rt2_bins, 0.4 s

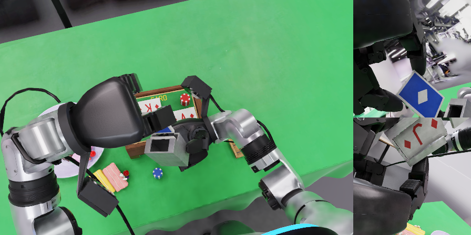R 240 9 225, -54 53 66, 37 85 -37, 53, tips 12 48 133, 11 111 128, -32 41 64. L 269 34 334, 41 -51 -76, 39 85 -36, 44, tips 3 -58 124, 3 -111 132, -39 -44 57. Camera 72 59 771, 38 -13 -92, -34 -94 0

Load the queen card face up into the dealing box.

0 128 128 128 128 128 128 160 128 128 128 128 128 128 128 128 128 129 126 119 126 127 130 166 128 128 128 128 128 128 128 128 128
